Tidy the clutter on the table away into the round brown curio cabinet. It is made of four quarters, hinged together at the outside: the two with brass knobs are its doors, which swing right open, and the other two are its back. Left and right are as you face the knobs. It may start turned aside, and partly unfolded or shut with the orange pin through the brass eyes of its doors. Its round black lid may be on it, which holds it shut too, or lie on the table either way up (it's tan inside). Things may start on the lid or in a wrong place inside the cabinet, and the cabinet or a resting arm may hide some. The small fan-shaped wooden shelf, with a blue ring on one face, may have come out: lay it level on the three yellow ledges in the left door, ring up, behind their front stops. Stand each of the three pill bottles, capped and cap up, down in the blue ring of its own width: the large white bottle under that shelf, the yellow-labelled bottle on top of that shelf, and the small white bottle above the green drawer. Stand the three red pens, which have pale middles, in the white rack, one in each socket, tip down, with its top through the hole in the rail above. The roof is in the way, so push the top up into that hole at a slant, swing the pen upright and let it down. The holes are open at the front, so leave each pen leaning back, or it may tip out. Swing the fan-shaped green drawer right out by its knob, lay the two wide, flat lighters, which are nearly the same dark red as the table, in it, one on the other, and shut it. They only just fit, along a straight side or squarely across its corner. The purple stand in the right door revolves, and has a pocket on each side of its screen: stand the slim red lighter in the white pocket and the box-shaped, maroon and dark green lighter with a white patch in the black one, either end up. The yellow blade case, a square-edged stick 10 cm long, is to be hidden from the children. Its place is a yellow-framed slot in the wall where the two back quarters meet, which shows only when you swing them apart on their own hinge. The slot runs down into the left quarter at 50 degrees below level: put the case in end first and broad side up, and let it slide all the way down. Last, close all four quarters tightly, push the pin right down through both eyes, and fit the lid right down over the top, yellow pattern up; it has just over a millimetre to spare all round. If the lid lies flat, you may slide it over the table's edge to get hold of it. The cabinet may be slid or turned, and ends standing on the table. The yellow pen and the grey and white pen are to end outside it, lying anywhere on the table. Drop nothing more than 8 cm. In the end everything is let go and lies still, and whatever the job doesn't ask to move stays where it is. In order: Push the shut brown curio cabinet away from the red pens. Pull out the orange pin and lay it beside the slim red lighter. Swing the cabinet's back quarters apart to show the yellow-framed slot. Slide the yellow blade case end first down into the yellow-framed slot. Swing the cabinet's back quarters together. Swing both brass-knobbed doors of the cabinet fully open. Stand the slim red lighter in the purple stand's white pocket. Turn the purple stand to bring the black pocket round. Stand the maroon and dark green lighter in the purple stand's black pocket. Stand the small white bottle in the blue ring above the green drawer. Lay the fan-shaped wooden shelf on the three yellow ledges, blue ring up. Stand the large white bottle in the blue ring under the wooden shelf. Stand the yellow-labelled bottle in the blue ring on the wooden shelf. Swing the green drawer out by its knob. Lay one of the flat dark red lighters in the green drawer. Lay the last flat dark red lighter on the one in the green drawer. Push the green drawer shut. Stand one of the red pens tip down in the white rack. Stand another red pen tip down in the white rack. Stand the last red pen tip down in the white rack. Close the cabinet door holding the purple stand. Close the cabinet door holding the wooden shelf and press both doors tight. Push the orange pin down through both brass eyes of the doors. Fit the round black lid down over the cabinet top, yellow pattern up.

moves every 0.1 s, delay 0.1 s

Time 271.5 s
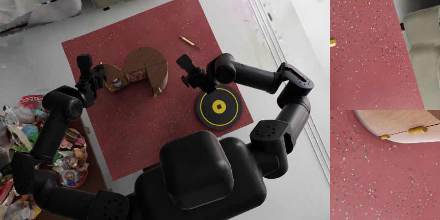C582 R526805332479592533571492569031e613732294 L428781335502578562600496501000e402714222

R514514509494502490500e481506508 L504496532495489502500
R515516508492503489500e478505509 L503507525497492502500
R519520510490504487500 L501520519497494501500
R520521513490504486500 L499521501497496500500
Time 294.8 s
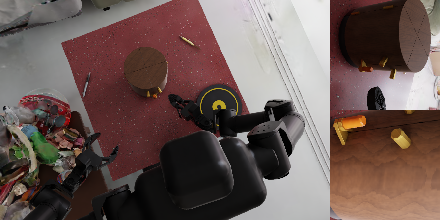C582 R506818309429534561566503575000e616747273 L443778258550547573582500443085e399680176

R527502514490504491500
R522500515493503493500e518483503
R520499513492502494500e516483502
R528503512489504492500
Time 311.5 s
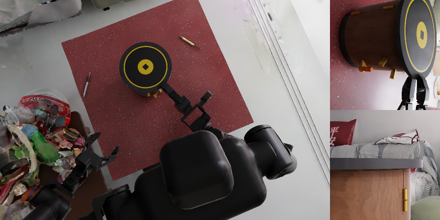C582 R496784317431500572500600500011e609758234 L443778258550547573582500443085e399680176

R500503499
R500504499
R499504499
R499503500
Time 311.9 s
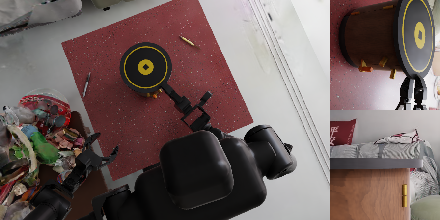C582 R496786317431500572500600500011e608758234 L443778258550547573582500443085e399680176

R499503499
R499502499
hold
hold
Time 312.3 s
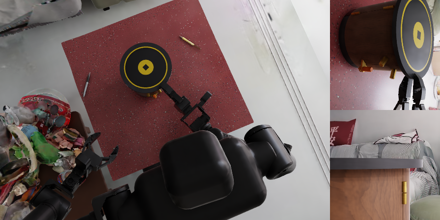C582 R496787317431500572500600500011e608759234 L443778258550547573582500443085e399680176

hold
R500500499500499500515
R500500499500499500515
R500500500500499500513
R500499501500500500506
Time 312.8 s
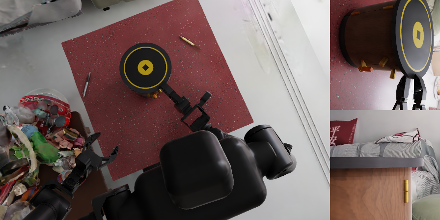C582 R495787317430500571500600499021e608759234 L443778258550547573582500443085e399680176

hold
hold
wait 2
R508499493
R514499486
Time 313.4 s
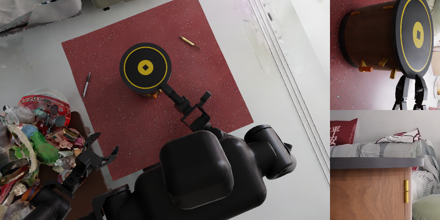C582 R496787316430500571500600500025e608758234 L443778258550547573582500443085e399680176

R511502488
R510501490
R512500489
R512501488
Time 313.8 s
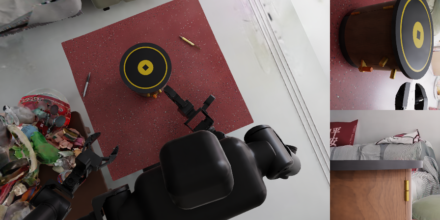C582 R500786312430500571500600500025e612756232 L443778258550547573582500443085e399680176

R507501493
R506500495
R507500495
R507501494
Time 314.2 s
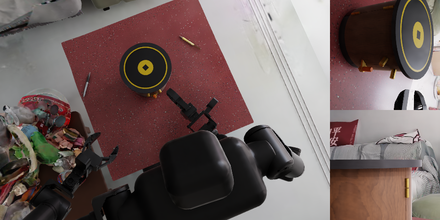C582 R503787309430500571500600499025e615754230 L443778258550547573582500443085e399680176

R507501494
R507500494
R507500494
R505500496
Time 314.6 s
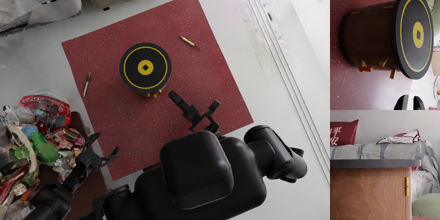C582 R505787307430500571500600499025e617753229 L443778258550547573582500443085e399680176

R503501498
R501500500
hold
hold
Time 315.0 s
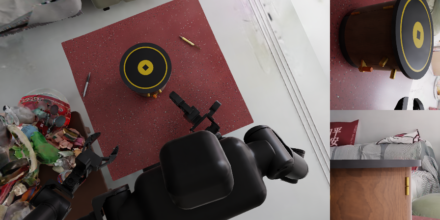C582 R506787306430500571500600499025e617752228 L443778258550547573582500443085e399680176

hold
hold
hold
hold
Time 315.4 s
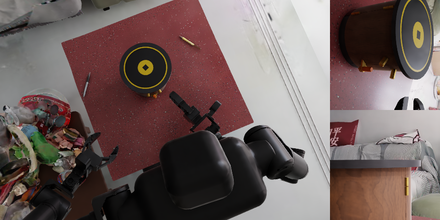C582 R506787306430500571500600499025e617752228 L443778258550547573582500443085e399680176

hold
hold
hold
hold
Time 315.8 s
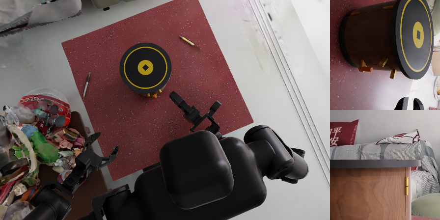C582 R506787306430500572500600499025e618752228 L443778258550547573582500443085e399680176

hold
hold
hold
hold
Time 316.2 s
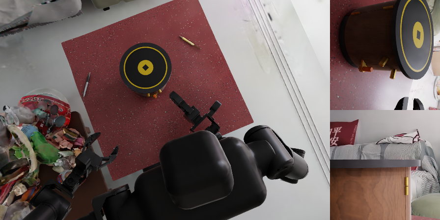C582 R506787306430500572500600499025e618752228 L443778258550547573582500443085e399680176

done
